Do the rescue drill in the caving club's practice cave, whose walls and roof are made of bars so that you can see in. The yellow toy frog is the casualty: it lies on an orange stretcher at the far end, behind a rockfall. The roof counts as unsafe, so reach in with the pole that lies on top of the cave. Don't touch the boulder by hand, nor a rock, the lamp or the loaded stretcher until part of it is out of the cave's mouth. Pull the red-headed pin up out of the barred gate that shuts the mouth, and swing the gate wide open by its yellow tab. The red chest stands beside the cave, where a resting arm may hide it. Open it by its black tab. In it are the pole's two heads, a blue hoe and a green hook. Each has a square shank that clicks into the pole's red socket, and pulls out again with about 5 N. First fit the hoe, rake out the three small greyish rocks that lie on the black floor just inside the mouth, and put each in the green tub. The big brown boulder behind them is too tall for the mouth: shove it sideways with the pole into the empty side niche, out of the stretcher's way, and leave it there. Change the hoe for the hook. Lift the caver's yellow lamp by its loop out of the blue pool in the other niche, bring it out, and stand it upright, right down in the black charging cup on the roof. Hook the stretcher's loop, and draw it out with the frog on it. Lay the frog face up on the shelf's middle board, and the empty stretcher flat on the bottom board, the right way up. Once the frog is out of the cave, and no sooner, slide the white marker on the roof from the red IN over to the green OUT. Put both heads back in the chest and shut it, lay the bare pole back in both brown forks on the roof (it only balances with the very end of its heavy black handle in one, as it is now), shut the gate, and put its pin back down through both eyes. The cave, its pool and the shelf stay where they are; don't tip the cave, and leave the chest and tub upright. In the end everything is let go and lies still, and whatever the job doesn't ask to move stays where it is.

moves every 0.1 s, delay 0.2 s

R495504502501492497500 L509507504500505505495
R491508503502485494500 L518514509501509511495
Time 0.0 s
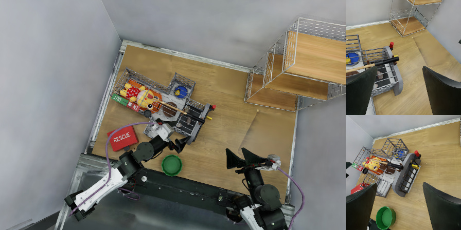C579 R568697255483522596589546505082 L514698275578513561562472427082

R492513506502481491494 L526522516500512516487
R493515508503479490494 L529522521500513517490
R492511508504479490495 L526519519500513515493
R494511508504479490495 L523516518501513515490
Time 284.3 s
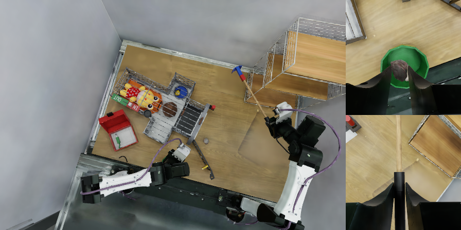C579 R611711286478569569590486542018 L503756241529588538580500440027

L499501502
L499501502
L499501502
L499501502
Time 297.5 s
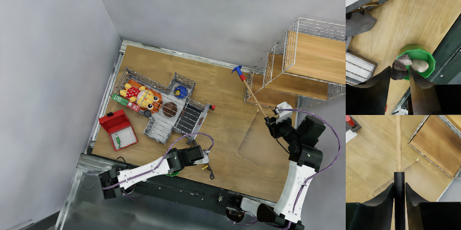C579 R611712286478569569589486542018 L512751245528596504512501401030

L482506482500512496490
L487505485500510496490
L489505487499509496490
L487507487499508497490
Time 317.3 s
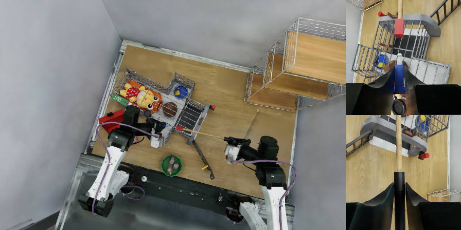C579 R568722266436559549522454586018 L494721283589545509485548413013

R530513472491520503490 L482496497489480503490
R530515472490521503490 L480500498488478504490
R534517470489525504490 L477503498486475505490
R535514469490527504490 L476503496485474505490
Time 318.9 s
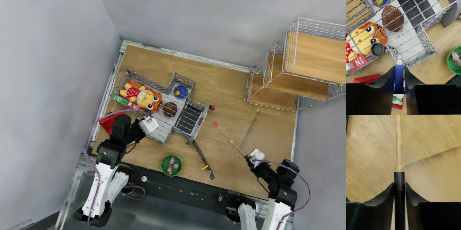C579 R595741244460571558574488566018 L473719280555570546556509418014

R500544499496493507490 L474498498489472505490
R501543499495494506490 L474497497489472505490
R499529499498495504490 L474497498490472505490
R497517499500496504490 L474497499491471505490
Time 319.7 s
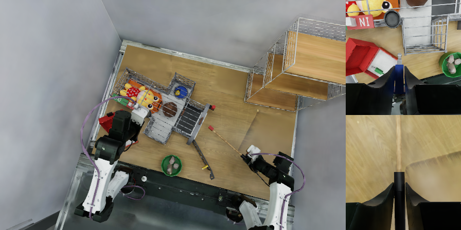C579 R598758245452573548569499572018 L462720279527584547587500451014

R493506493500499504490 L473508502498470502490
R493506493500499504490 L472512501498469502490
R493506493500499505490 L472519501499469502490
R492506493499499505490 L472519502502469502490
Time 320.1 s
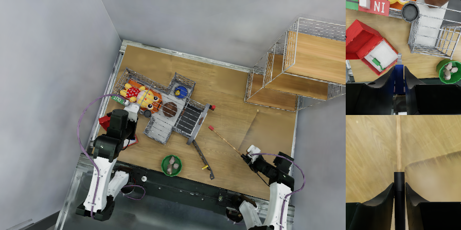C579 R598758245452573548569498573018 L456722279514587548597498474014

R492506493499499505490 L472520503505469502490
R492507492499499505490 L471519505507469502490
R492506493499499505490 L471521506508469501490
R492507493499499505490 L471522507508469501490
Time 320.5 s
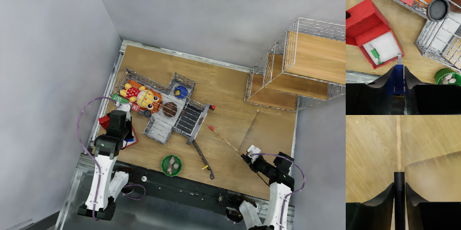C579 R598758245452573548569498573018 L450730278501589545600498500014

R492506493499499505490 L472527509509471502490
R492506492499499505490 L473531509509473502490
R492506493499499505490 L479536507508480503490
R492506493499499505490 L484534506506486503490
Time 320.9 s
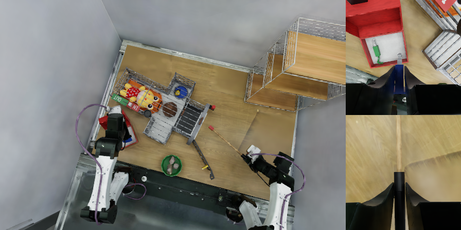C579 R598758245452573548569498573018 L443740277490589545597498526014

R492507492499499505490 L490524507506492504490
R492507492499499505490 L492518507506494504490
R492506493499499505490 L492514505505495504490
R492506493499499505490 L492514502504496504490
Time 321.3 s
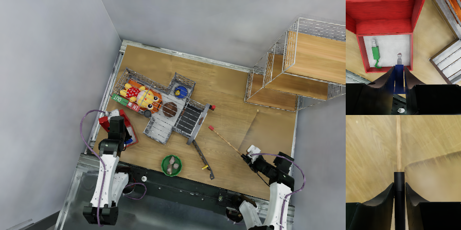C579 R598758245452573548569498573018 L440752276485589543593498536014

R492506492499499505490 L493511502503496504490
R492506492499499505490 L493508502503497504490
R492506492499499505490 L493506502503497504490
R492507492499499505490 L492507501503497504490
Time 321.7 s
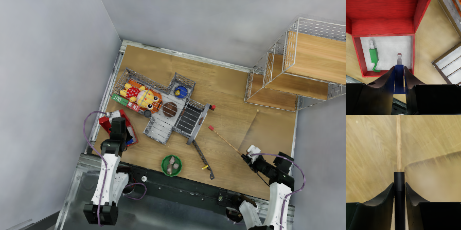C579 R598758245452573548569498573018 L440757276484589543593499537014

R492506492499499505490 L492508501502497504490
R493506493499500504490 L492508500502497504490
R494505494499500504490 L493507501502497504490
R494505494499500504490 L493505501502497504490
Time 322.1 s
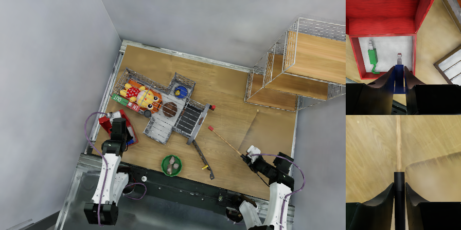C579 R598759245451573548568498573018 L440760276484589543593499537014

R494504494499500504490 L493503501502497504490
R494505494499500503490 L493501502502497504490
R494505494499500503490 L493500501502497504490
R494505494499500503490 L493500501502497504490
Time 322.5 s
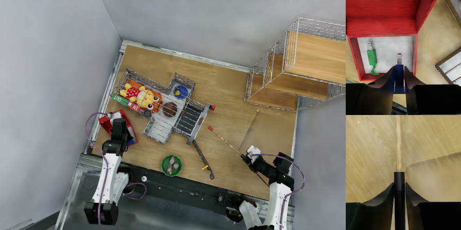C579 R597759245451573548568498573018 L440761276484589543593499537014

R495504495499500503490 L493501501501497504490
R495504495499500503490 L493501501501497504490
R495503495 L493500501501497504490
R496502496 L493500501502497504490
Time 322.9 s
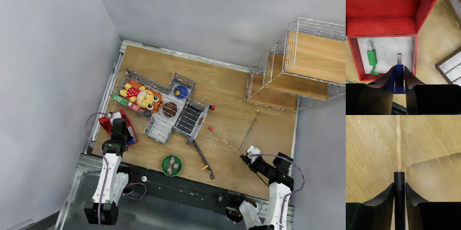C579 R597759245450573548568499573018 L440761276484589543593499537014

R496502496 L493499501502497504490
R496502496 L493499501502497504490
R496502496 L493499501502497504490
R496502496 L493500501502497504490
R496502496 L493499501502497504490
R498501497 L494500501502498503490
R499500499 L495500500502498503490
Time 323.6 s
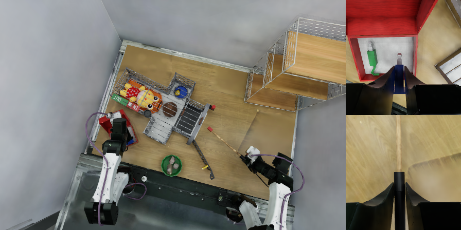C579 R597760244449572547568500573018 L440761276483589543593499537014

L495500500502498503490
L495499500502498503490
L495498500502498503490
L495498501502498503490
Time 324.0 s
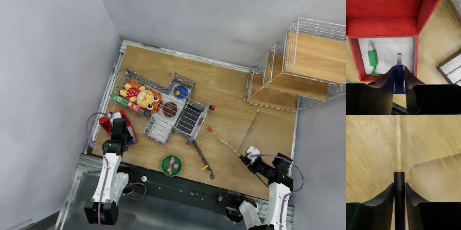C579 R596760244449572547569501573018 L439762276483589543593500538014

L495498501502498503490
L495499501502498502490
L495499501502498502490
L496499501502498502490
L496499500501498502490
L496499500501498502490
L496499500501499502490
L496499500501499502490
L496499500501499502490
L497499500501499502490
L497499500501499502490
L497499500501499502490
L497499500501499502490
L497499500501499502490
L497499500
L498499500
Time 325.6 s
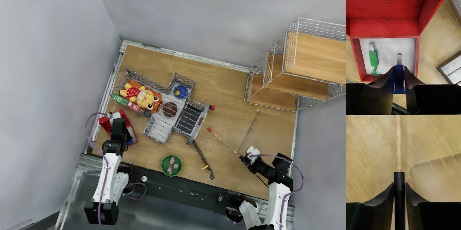C579 R596760244449572547568501573018 L439761276482589543592500539014

hold
hold
hold
hold
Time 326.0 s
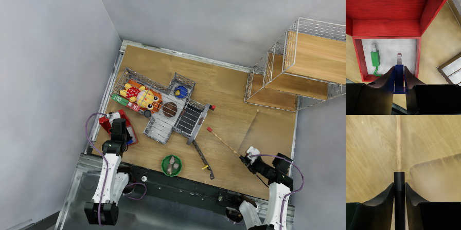C579 R596760244449572547568501573018 L438761276481588543592501539014

R500497511502500499490 L500504503502500500490
R500494521503499498490 L501507506503500500490
R498494533503498498490 L501513506
R497494543503497497490 L502515506
R494496548503499497490 L501516505
R492497548503501497490 L501516504
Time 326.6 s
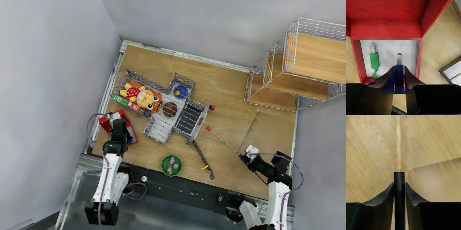C579 R595759247447571547567500575018 L438764276480587544592501539014

R487497544503503497490 L502514504
R485497543503504496490 L502513505
R482497541503505496490 L502513503500500500490
R481497541503506496490 L501514502
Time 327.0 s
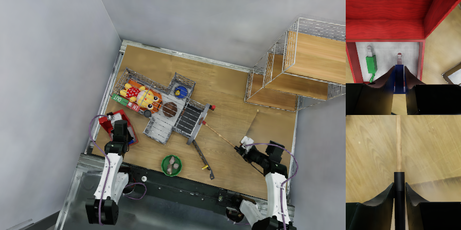C579 R589759257444570545563501578018 L438769276480587545592501539014

R480497541503506496490 L501510501
R480496542504506496490 L501506501
R480496543504506496490 L502501502500501500517
R479495543505506496490 L502501501499501500517
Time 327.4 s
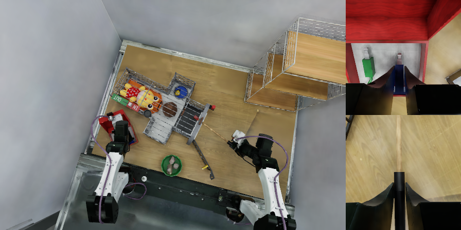C579 R581759263444570544562501578018 L438772276480588544592501540014

R479495543505507497490 L502501501499501500515
R478495543505507497490
R477495544506507497490
R476494545506506497490
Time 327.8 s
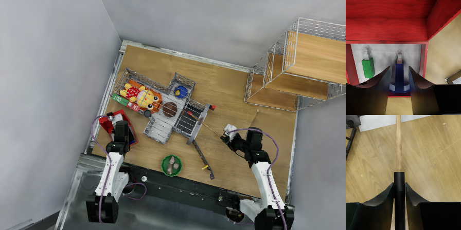C579 R571760271444571542562502579018 L438772276480587544592501540029

R475493545507506497490 L501495495497501500500
R475493545507506497490 L500490490494500500500
R475493544507506497490 L500479489494500500500
R474494544507506497490 L500469491495500500500
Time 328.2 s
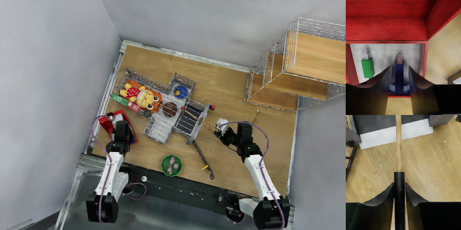C579 R563761278444572542562503579018 L438773275480588543592502539029

R474494542506504497490 L499461498500501501500
R473495539506503497490 L498458502503502501500
R478496529504497497490 L489465501510504504500
R484497519503491498490 L479471499516505506500
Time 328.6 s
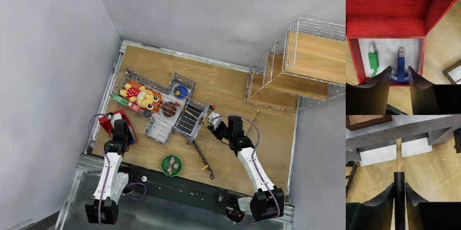C579 R554761285445572541562502579018 L438765275480588542592502539029

R491496512503490498490 L470480492520504509500
R494496508503489498490 L465488488521503509500
R493498499503490499490 L472501490517503508505
R492499494503491499490 L478507494514503506505
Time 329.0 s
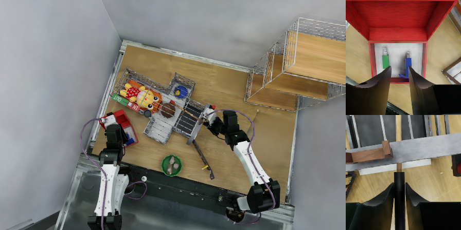C579 R550761289443573538557502582018 L433757275476580555592500539029

R490500490503493499490 L490516498507504503500
R490500486503493499490 L498522498501504500500
R490499482503493499490 L502514502500504499500
R488495480504493500490 L503506504501504499500
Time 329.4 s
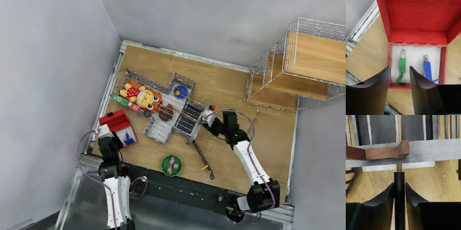C579 R549761287441573533550502586018 L423760269468569565590502543033

R487490481505493500490 L502499506503503500500
R487490482505493500490 L502499505502503500500
R488491486505491500490 L502499504502503499500
R489493488504490500490 L503500504502503499500
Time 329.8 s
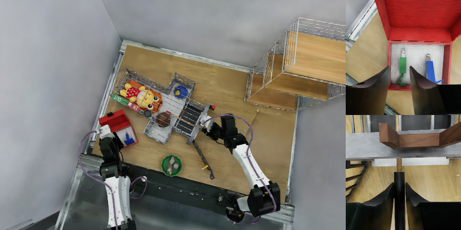C579 R547763280439574529546503589018 L424762269468570564591502542033

R491493494504489501490 L503500504502503499500
R492492499505488501490 L502500504502503499500
R492492502505487501490 L502499503501503499500
R493492505504486501490 L502499504502503499500
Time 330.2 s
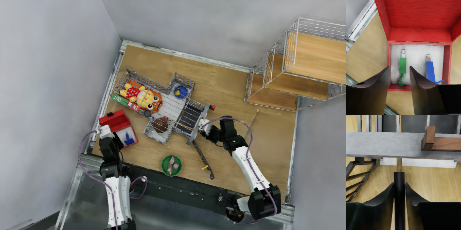C579 R546762277437574524539503592018 L424763269468570565591502542033

R493492509504487501490 L502499503
R492496510503487501490 L503499504
R495502507502491500490 L503499503
R496506503500494500490 L502499503
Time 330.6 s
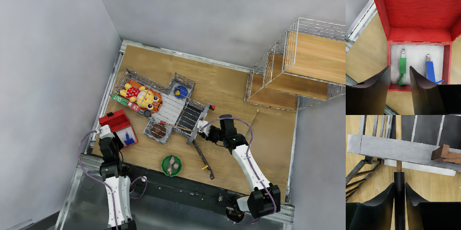C579 R544760277434573519529501596018 L424763269469570565591502542033

R498504500501498500490 L502499503
R501501499501502500490 L503499503
R505500499501506500490 L503499503
R507500498501508499490 L503499503
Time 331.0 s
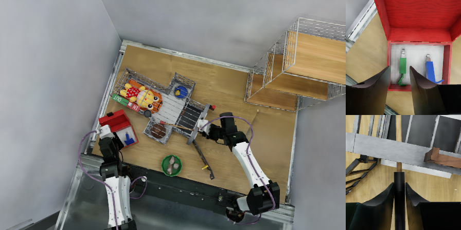C579 R544760279434573517525500597018 L423763269469570565591502542033

R509497499503509499490 L502499503
R508495501503509499490 L502499503
R508496503503509499490 L502499503
R508498504503509499490 L502499503
